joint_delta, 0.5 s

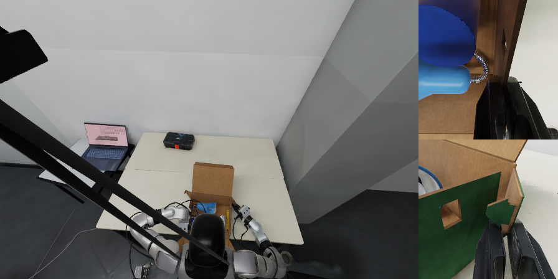R joints -10 -53 34 9 42 -27 19, 309 -146 62, 75 64 -14, 66 -75 7, 6. L joints -62 72 -57 -36 36 -23 -76, 238 121 89, 34 -1 -94, 5 100 1, 3. Camera -79 -15 1034, 69 4 -72, 5 -100 0

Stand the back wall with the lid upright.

R558484504453482494454494 L498500500506499505495497
